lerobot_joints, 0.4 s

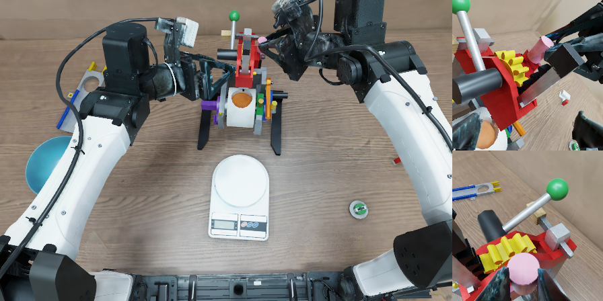R joints 13 100 96 -32 -36 -24, 459 -58 324, 51 71 -48, 82 -58 1, 17. L joints -12 93 76 -11 47 -14, 416 37 315, 45 -84 -31, -64 -54 54, 63. Camera 65 26 792, 35 0 -94, -3 -100 -1
{"right_j1.pos": 12.8, "right_j2.pos": 100.5, "right_j3.pos": 96.1, "right_j4.pos": -31.7, "right_j5.pos": -35.7, "right_j6.pos": -24.4, "right_grip.pos": 19, "left_j1.pos": -11.6, "left_j2.pos": 92.7, "left_j3.pos": 76.2, "left_j4.pos": -10.7, "left_j5.pos": 47.1, "left_j6.pos": -14.5, "left_grip.pos": 69}

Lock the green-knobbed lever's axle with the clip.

{"right_j1.pos": 12.8, "right_j2.pos": 100.0, "right_j3.pos": 95.9, "right_j4.pos": -31.2, "right_j5.pos": -35.4, "right_j6.pos": -23.9, "right_grip.pos": 0, "left_j1.pos": -11.6, "left_j2.pos": 92.7, "left_j3.pos": 76.2, "left_j4.pos": -10.7, "left_j5.pos": 47.1, "left_j6.pos": -14.5, "left_grip.pos": 70}
